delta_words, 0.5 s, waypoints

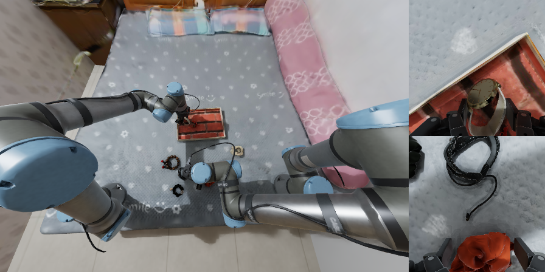R 2 744 16, 0 100 0, 24 0 97, 85. L -124 735 391, 0 100 1, 48 0 88, 55. Camera 766, 2 94 35, 100 -2 0

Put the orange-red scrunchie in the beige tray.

R right 1 up 3 away 1 close 64 L down 6 near 1 open 14
